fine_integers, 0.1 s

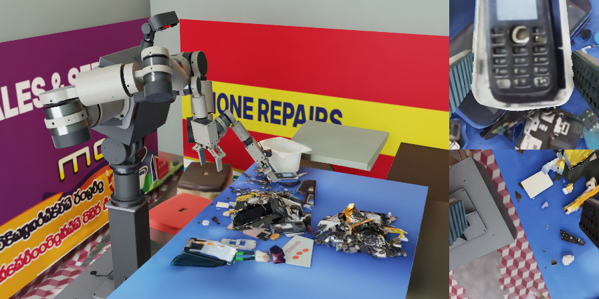R 309 -51 154, 9 19 -98, 90 -43 0, 75. L 462 246 22, 54 21 -81, 36 -93 0, 64. Camera 932 -1612 833, -32 88 -34, 94 35 0
30872,-5101,15448,-25471,-16147,-2695,7541,46191,24584,2226,-28357,-5311,-9150,6428

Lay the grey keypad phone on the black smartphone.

30861,-5106,15458,-25465,-16148,-2704,7560,46172,24584,2110,-28397,-5208,-9158,7557
